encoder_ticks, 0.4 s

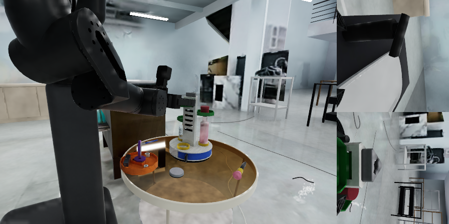R joints 8 -35 42 -109 -19 -6 -21, 412 -62 264, 90 40 -15, 41 -91 1, 78. L joints 24 25 58 -122 56 41 51, 237 771 436, 29 91 -29, 95 -31 -4, 78. Camera -2 -698 377, 44 87 -21, 89 -45 1
2138,1654,2531,812,1833,1977,1804,78,2323,2333,2704,662,2683,2518,2624,78

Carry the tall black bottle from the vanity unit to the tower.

2138,1654,2532,812,1833,1977,1804,62,2321,2358,2718,770,2623,2431,2542,77
